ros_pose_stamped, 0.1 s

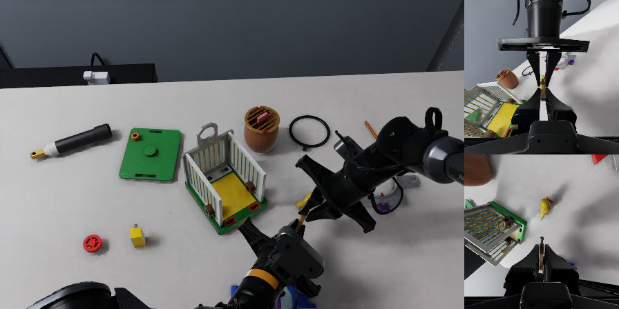R 323 -143 78, 3 50 -86, -60 -68 -42, 11. L 287 -113 79, 80 -53 -29, -60 -68 -43, 7. Camera -8 16 719, 59 -4 -81, -6 -100 0
right_pose: {position: {x: 0.3227, y: -0.1431, z: 0.0779}, orientation: {x: -0.914, y: 0.310, z: 0.068, w: 0.253}}
right_gripper: {position: 0.0110}
left_pose: {position: {x: 0.2871, y: -0.1127, z: 0.0790}, orientation: {x: 0.696, y: -0.401, z: 0.594, w: 0.035}}
left_gripper: {position: 0.0072}

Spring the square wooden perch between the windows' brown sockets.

right_pose: {position: {x: 0.3225, y: -0.1422, z: 0.0779}, orientation: {x: -0.914, y: 0.310, z: 0.068, w: 0.253}}
right_gripper: {position: 0.0240}
left_pose: {position: {x: 0.2870, y: -0.1127, z: 0.0787}, orientation: {x: 0.696, y: -0.401, z: 0.595, w: 0.035}}
left_gripper: {position: 0.0000}
